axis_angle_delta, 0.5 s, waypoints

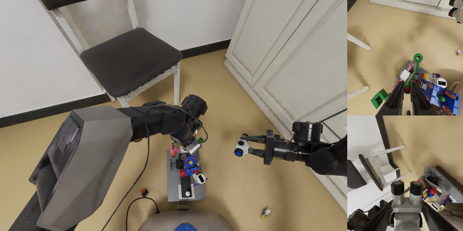R 386 -227 341, 32 86 -41, -56 -18 -81, 46. L 400 -14 339, 15 -21 -97, -80 -60 1, 11. Camera 230 40 823, 51 0 -86, -1 -100 0

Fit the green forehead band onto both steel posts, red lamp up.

right position: 0.0 0.4 0.1; rotation: 0.70 -0.13 0.70 0.7; gripper: 2.8
left position: 0.0 0.2 -0.3; rotation: 0.66 0.73 -0.17 0.5; gripper: 0.0
